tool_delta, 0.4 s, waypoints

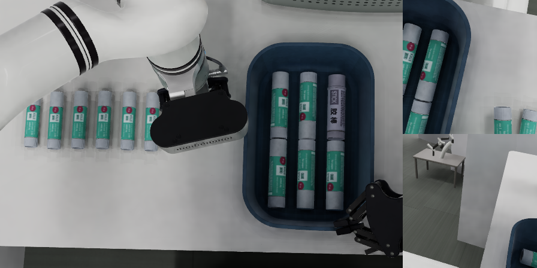R 80 840 33, -81 57 -14, -27 -14 95, 3. L -101 848 188, 1 100 -9, -99 0 -17, 18. Camera 903, -11 98 18, 99 12 0

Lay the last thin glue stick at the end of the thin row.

R500500500500500500497 L498501523498503518482
